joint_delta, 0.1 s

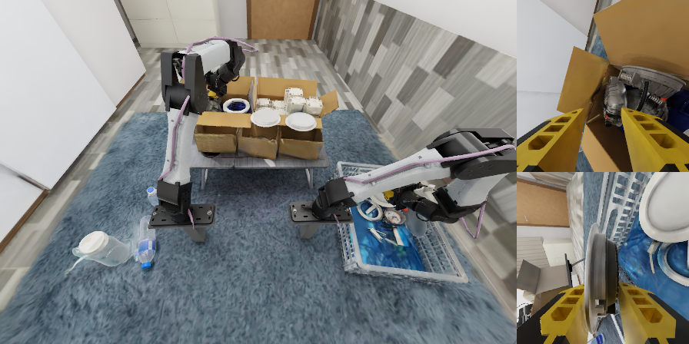R joints -93 137 74 -48 -59 -30, 123 -556 204, 86 14 -49, -46 -18 -87, 30. L joints -20 131 126 -77 -52 -26, 484 195 426, 35 71 -61, 31 -70 -64, 47. Camera -248 -3 799, 61 -3 -79, -3 -100 2

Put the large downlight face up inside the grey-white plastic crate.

R531577470580463539470 L500500500500500500499
